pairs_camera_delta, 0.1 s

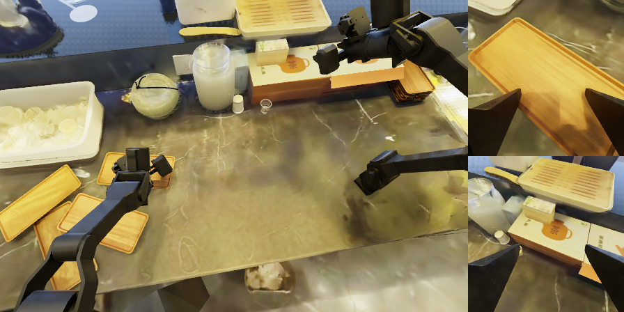R 267 -294 633, -38 -31 87, 86 -48 20, 86. L -307 61 750, -35 -11 93, 82 -52 24, 86. Camera 732, 0 -42 -91

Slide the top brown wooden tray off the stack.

R: rotation rx=+0.0 ry=-0.1 rz=+0.0 | L: position x=+5 y=-2 z=+3 rotation rx=-1.6 ry=+0.4 rz=-2.0
